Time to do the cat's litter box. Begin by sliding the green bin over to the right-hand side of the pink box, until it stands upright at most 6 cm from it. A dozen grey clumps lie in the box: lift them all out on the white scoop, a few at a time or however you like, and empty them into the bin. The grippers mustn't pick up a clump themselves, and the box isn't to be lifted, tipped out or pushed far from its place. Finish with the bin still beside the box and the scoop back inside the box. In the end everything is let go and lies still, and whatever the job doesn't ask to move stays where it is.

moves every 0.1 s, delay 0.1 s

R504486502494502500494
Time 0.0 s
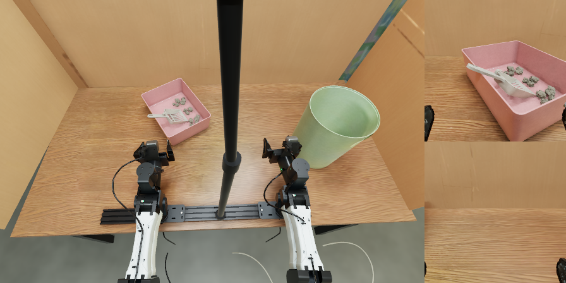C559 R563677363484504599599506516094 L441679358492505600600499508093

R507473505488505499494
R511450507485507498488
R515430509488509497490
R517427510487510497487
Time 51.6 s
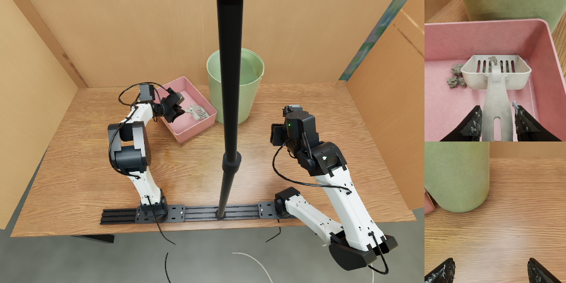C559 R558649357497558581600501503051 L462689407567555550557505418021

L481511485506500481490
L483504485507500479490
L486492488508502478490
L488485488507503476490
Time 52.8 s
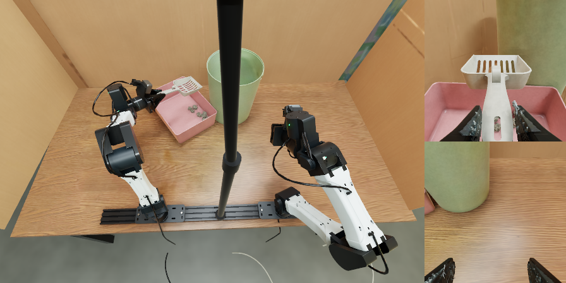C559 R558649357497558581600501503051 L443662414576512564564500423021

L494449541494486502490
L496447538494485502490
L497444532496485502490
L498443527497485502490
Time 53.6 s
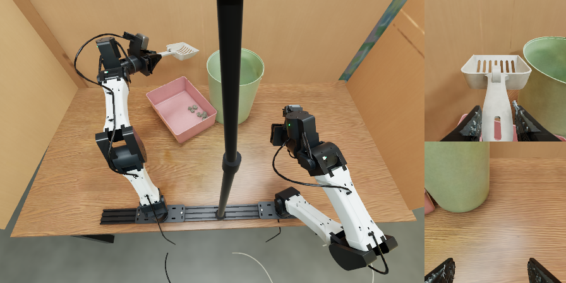C559 R558649357497558581600501503051 L448624424565519574575499434021

L541504505497507500490
L542505504498508500490
L545504502499510500490
L547504501498511500490
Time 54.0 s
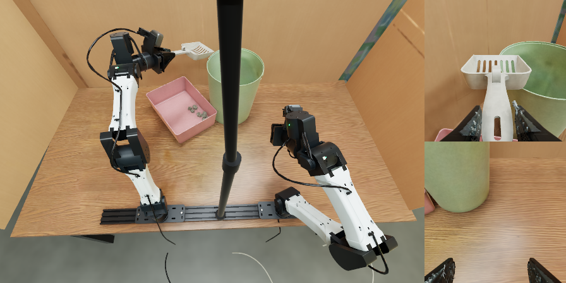C559 R558649357497558581600501503051 L463623422573520565567498426021

L533505503498508500490
L534504503499508501490
L535504502500508501490
L540503501500510501490
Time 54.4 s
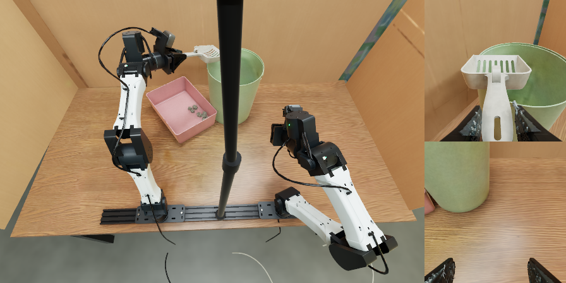C559 R558649357497558581600501503051 L472623420578520559560497420021

L536504501500509500490
L529504503500507500490
L525504503500506501490
L523504504500505501490
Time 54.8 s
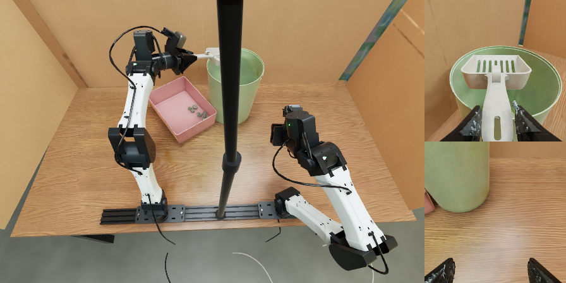C559 R558649357497558581600501503051 L483623418584520550552497414021

L521504505500504501490
L518504505500503501490
L517504506500503501490
L516505506500503501490
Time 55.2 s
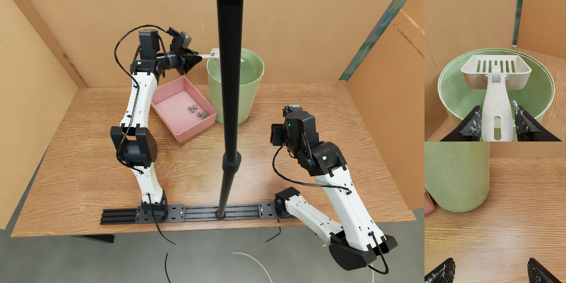C559 R558649357497558581600501503051 L486623418586520547549498413021

L517505505499503500490
L516505505499503500490
L514505506479498490490
L511505507459492481490
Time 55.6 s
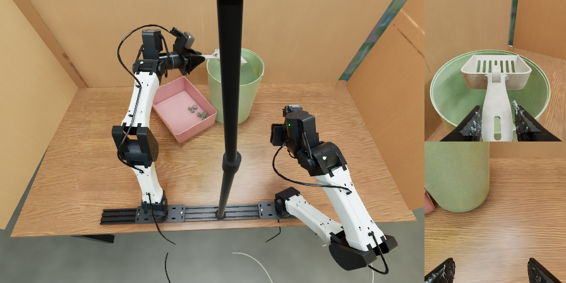C559 R558649357497558581600501503051 L489622417587520545546496411021

L509505507443488473490
L508505507435485468490
L508505507430484466490
L508505507428484465490
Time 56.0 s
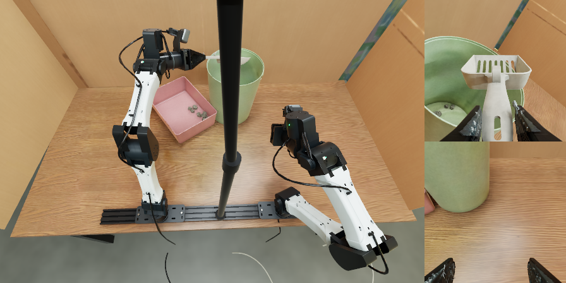C559 R558649357497558581600501503051 L489622417587520545548445431021

L508505507427484465490
L508505507427484464490
L508505508426483464490
L508505508426483464490
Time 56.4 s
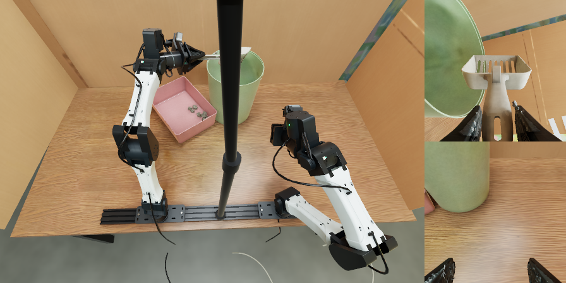C559 R558649357497558581600501503051 L489622417587520546526404491021

L508506508426483464490
L508506508426484465490
L508506508446488474490
L507506508466492484490
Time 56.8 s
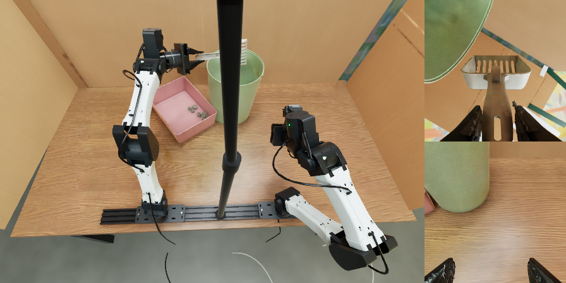C559 R558649357497558581600501503051 L489623418586521546490418556021

L507506508482496492490
L507507508490498496490
L507506508494499498490
L507506508496499499490
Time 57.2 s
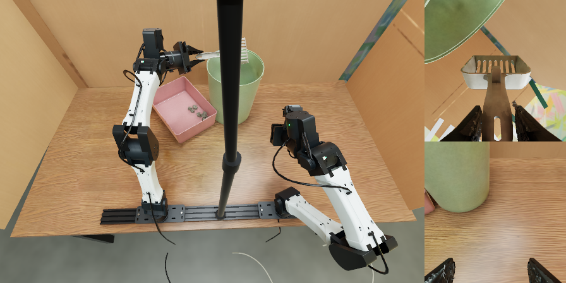C559 R558649357497558581600501503051 L489623418586521546479431570021

L506505507
L504502505
L501499503
L500498502
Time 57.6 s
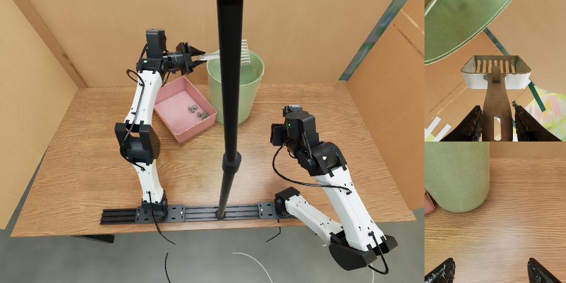C559 R558649357497558581600501503051 L491625419587522545479434572021

hold
hold
hold
hold
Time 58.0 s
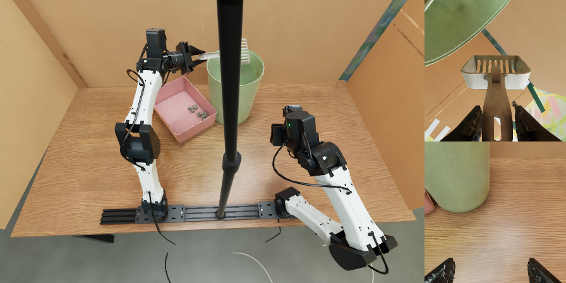C559 R558649357497558581600501503051 L491624420586522546478434572021

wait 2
L500500500520505510490
L500500500540510520490
L500500500556513528490
L500502500564515532490
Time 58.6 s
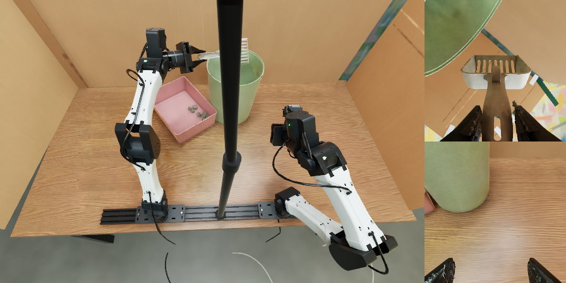C559 R558649357497558581600501503051 L491624420586521547489419557021

L500503500568516534490
L500503500570517536490
L500503499571517536490
L500503499571517536490
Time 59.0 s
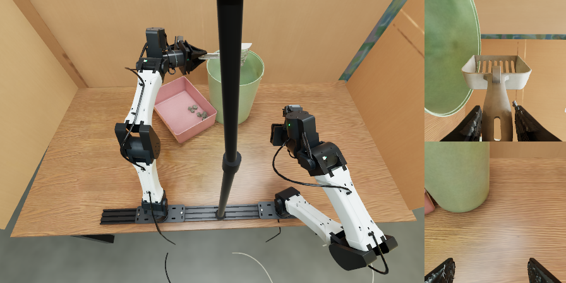C559 R558649357497558581600501503051 L491623420586520546524403497021

L500503499571517536490
L500503499572517536490
L485503498554511529490
L470503497537505521490
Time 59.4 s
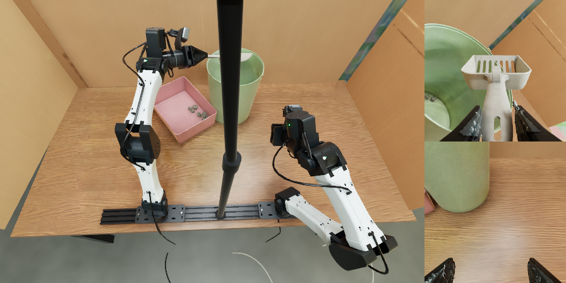C559 R558649357497558581600501503051 L491623420587520545547440436021

L466504495521501513490
L457501493515498509490
L455496488512497507490
L453491483512497507490
